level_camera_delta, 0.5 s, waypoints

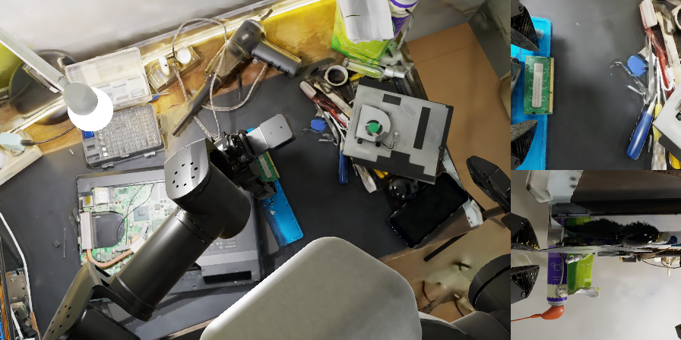R 422 1110 240, -65 2 76, -2 -100 1, 16. L 16 1140 240, 36 92 16, 42 -1 -91, 77. Camera 1155, 0 98 20, 100 0 0

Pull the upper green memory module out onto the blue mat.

R500500500500500500501 L489440496501501500501
